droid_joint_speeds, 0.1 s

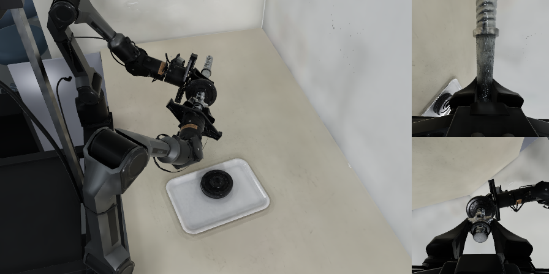R joints 41 99 -47 -44 -44 -116, 287 75 222, 35 91 -22, -73 41 55, 46. L joints -12 81 -20 16 -40 -112, 346 191 191, 88 -36 -32, 37 8 93, 22. Camera 98 -745 994, 17 66 -73, 97 -25 0

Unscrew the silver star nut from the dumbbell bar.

[-0.03, 0.02, -0.01, -0.10, -0.03, 1.57, 0.16, 0.00, 0.00, 0.00, 0.00, 0.00, 0.04, 1.00]
